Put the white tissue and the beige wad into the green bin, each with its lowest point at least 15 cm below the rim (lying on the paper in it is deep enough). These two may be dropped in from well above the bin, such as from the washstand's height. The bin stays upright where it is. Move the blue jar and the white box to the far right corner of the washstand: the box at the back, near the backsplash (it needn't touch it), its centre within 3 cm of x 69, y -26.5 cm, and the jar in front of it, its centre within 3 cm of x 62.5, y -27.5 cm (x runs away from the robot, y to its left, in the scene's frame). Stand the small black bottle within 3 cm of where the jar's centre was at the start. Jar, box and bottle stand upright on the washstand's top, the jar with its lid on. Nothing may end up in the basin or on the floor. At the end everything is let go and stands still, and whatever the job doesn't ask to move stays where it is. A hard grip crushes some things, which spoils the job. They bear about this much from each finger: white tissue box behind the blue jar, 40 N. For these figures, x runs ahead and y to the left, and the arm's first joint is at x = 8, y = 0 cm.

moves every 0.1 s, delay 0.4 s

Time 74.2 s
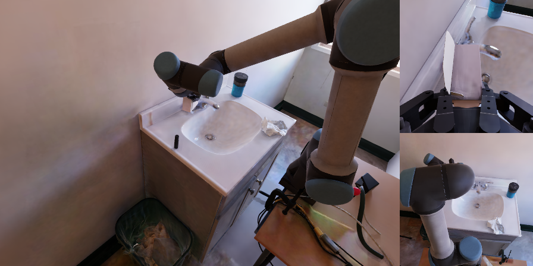C541 R506616442527573563592499462031

R569444511
R553457508
R537470505
R522482502
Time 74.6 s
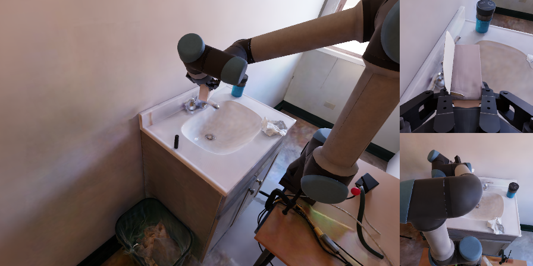C541 R521603445527573563592499462031

R512489500
R505494500
R501498499
R498501499
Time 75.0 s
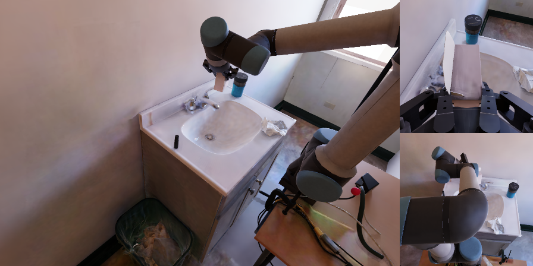C541 R534593447527573563592500462031

R496502499
R496503500
R496503500
R496503500
